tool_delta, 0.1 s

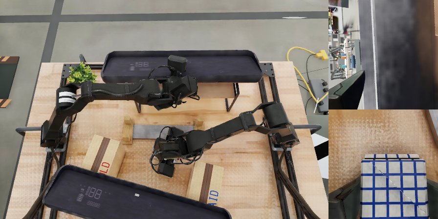R -9 1002 253, -46 88 14, 26 -2 96, 54. L 57 804 515, 31 44 84, -5 89 -45, 63. Camera 1015, 0 91 41, 100 0 0

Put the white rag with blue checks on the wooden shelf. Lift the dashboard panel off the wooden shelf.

R502501499500501500486 L500487498500500500477
